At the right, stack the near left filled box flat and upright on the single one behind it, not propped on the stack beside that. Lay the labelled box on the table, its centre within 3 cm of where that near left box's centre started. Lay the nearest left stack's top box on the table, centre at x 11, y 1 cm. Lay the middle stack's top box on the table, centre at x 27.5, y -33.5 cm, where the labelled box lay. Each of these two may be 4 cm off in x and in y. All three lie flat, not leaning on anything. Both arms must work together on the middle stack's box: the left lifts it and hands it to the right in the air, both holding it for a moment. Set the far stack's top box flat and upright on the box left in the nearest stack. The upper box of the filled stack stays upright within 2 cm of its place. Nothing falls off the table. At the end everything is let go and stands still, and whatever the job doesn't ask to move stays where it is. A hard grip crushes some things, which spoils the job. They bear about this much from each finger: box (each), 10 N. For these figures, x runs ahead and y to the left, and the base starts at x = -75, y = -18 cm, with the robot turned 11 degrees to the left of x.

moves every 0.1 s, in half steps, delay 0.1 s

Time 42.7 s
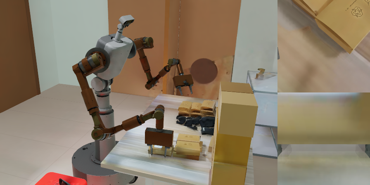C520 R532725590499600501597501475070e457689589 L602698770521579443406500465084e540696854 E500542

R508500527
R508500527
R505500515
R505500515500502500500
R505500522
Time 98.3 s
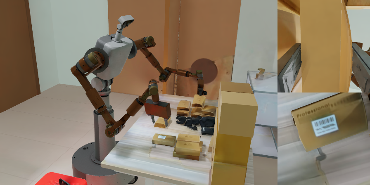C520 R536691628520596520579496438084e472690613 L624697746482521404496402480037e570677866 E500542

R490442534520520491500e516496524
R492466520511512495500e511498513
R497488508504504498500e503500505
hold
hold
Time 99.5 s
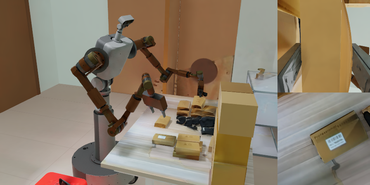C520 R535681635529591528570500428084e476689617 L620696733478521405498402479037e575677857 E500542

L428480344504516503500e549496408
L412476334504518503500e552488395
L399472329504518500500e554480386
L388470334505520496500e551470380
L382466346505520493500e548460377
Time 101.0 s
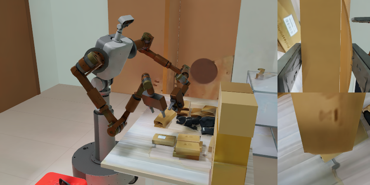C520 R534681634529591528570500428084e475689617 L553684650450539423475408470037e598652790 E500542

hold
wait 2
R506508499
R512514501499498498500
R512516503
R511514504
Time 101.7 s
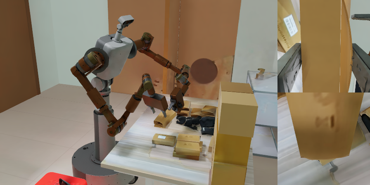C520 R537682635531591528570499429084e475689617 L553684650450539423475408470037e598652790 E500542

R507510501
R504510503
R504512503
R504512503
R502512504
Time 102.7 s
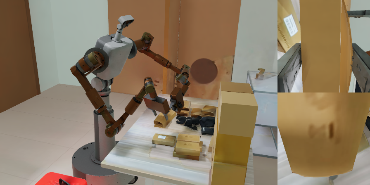C520 R539687636531591528570499429084e471691617 L553684650450539423475408470037e598652790 E500542

R501506502
R500506500
R500506500
R501506502
R501506502
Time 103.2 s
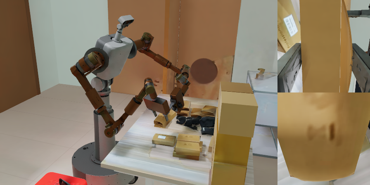C520 R539688637531591528570498429084e470692617 L553684650450539423475408470037e598652790 E500542

R501506502
R501504502
R503504501
R503506501
R501506502
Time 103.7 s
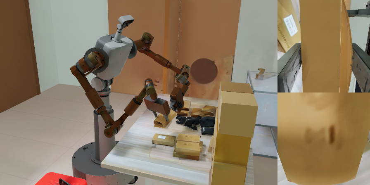C520 R540689637531591528570498429084e470692618 L553684650450539423475408470037e598652790 E500542

R500504500
R500502500500498500495
R500502500500498500495
R500500500500500500495
R500500500500500500495
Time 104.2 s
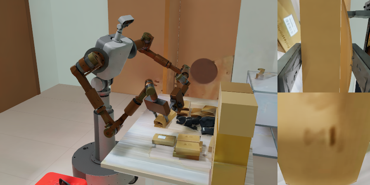C520 R540690637530591528571498429077e469692618 L553684650450539423475408470037e598652790 E500542

R500502500500500500495
R500502500500500500495
hold
hold
hold
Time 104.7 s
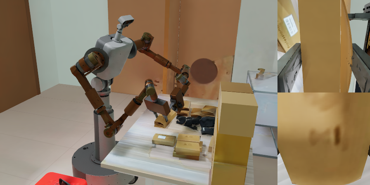C520 R540690637530591528571498429072e469692618 L553684650450539423475408470037e598652790 E500542

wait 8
R500500500500500500495
R498500501500500500495
R498500501500500500495
R500502500500500500509
hold
hold
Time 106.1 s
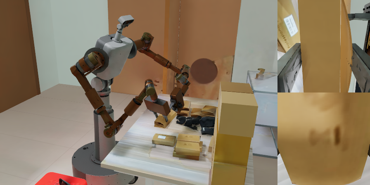C520 R540690637530591528571498429071e469692618 L553684650450539423475408470037e598652790 E500542

L500500500500500500530
L500500500500500500530
L498500501500500500512
L498500501
hold
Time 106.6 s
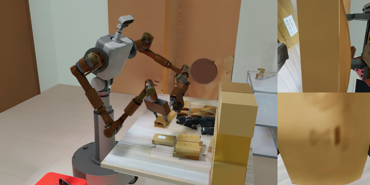C520 R540690637530591528571498429071e469692618 L553683650450539423475408470067e599651790 E500542

hold
L504498503
L506496508
L505494511
L504494509
L505496506
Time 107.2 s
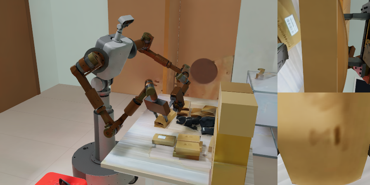C520 R540690637530591528571498429071e469692618 L554683651450539422475408470067e599651791 E500542

L505496506
L503496507
L503498505
L503498505
L503498505
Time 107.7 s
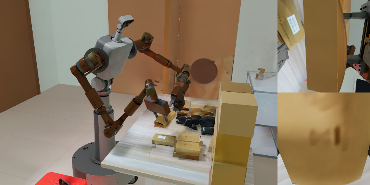C520 R540690637530591528571498429071e469692618 L555682653450539423475408470067e600650793 E500542

L502498504
L502498504
L504498503
L502498504
L502498504
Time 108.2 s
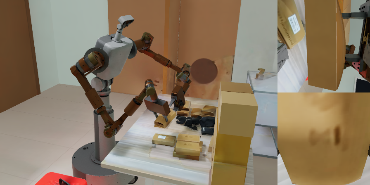C520 R540690637530591528571498429071e469692618 L556682654450539423475408470067e601650794 E500542

L502498504
L502500504
L502500504
L502498504
L502498504
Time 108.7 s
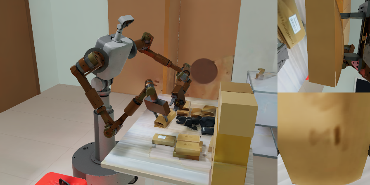C520 R540690637530591528571498429071e469692618 L556681655450539423475408470067e601650795 E500542

L502498504
hold
hold
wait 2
R499506489500508504500e497500499
R493524463498528514500e492504497
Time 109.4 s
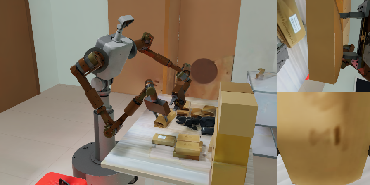C520 R540690637530591528570499429071e469692618 L556681655450539423475408470067e602650796 E500542

R483546433496554524500e482506495
R469560408493572532500e477508493
R457566396489582537500e477508493
R447562399488584535500e475508494
R443552410487576528500e475508494
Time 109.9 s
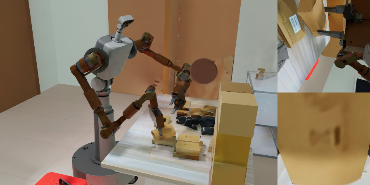C520 R531706613514599506507505400071e464694616 L557681655450539423475408470067e602650796 E500542

R448540429487560524500e480506494
R467522458492536515500e489504496
R488508484495514504500e496502500
R498502496
hold
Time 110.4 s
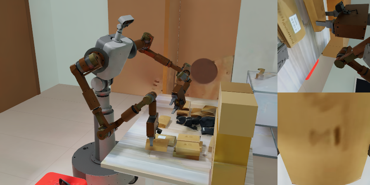C520 R524711603502600497477497403071e461695616 L557681655450539423475408470067e602650796 E500542

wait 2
R504510498
R508522494
R510526493
R510524493
R509520496498500501500
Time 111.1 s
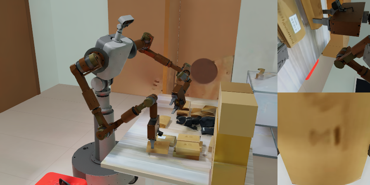C520 R526715601503600497477497403071e460696616 L557681655450539423475408470067e602650796 E500542

R505514497
R500512500
R500510500
R500508500
hold
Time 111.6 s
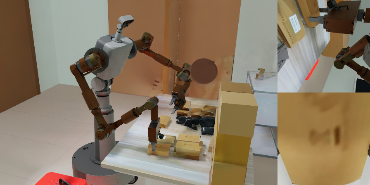C520 R527719601502600496477496403071e459696616 L557681655450539423475408470067e602650796 E500542

hold
R500500500500500500514
R500500500500500500512
hold
hold
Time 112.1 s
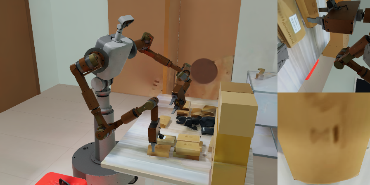C520 R527719601502600496477496403084e459696616 L557681655450539423475408470067e602650796 E500542

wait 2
R497488499
R498478501
R500474500
R500472500
R501476502
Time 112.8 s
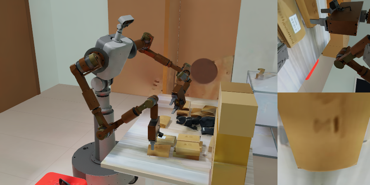C520 R526715601501600496477497403084e461695616 L556681655450539423475408470067e602650796 E500542

R500476500
R500474500
R502472499
R500472500
R500472500
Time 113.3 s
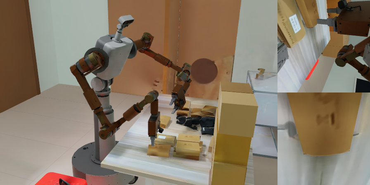C520 R526708602501600496477497403084e465693614 L556681655450539423475408470067e602650796 E500542

R500480500
R500492500
R499500498
hold
hold
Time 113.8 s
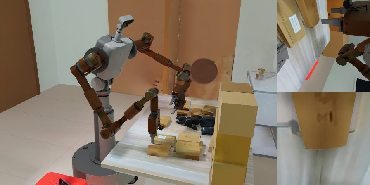C520 R526705602501600496477497403084e467692613 L556681655450539423475408470067e602650796 E500542

hold
hold
hold
hold
hold
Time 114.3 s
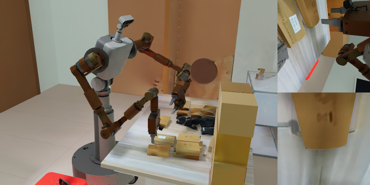C520 R526705601501600496477497403084e467692613 L556681655450539423475408470067e602650796 E500542

hold
hold
hold
hold
hold
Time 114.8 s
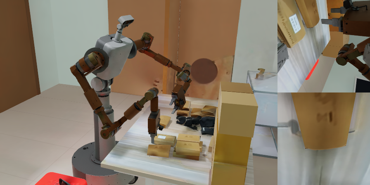C520 R526705601501600496477497403084e467692613 L556681655450539423475408470067e602650796 E500542

done
